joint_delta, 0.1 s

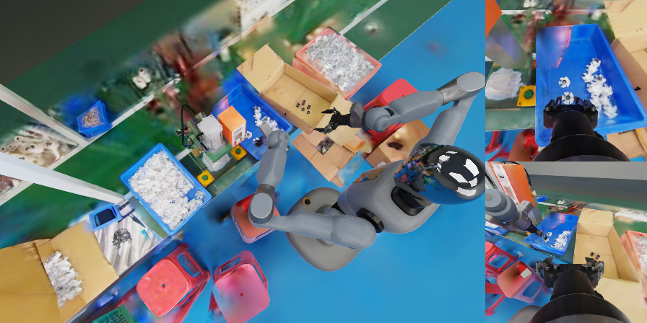R joints -130 -19 93 139 118 -22 47, 438 -134 220, 65 28 -71, 39 -92 0, 103. L joints -24 -53 70 -92 -135 24 -58, 601 122 61, 44 -3 -90, -7 -100 0, 39. Camera 261 526 1373, 22 -19 -96, -65 -76 0

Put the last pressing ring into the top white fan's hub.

R500500500500500500500501 L480513489475476507477501
